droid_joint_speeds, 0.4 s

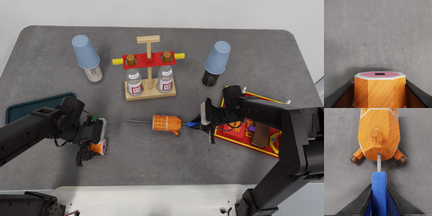R joints 5 102 50 -26 -45 -78, 299 -155 27, 4 71 -70, 100 -6 0, 16. L joints -13 83 42 -42 20 79, 212 187 36, -2 -37 -93, -100 5 1, 54. Camera -2 -12 747, 46 -3 -89, -1 -100 3

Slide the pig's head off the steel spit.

[0.00, 0.00, 0.00, 0.00, 0.00, 0.00, 1.00, 0.00, 0.01, -0.12, 0.13, 0.00, 0.00, 0.86]
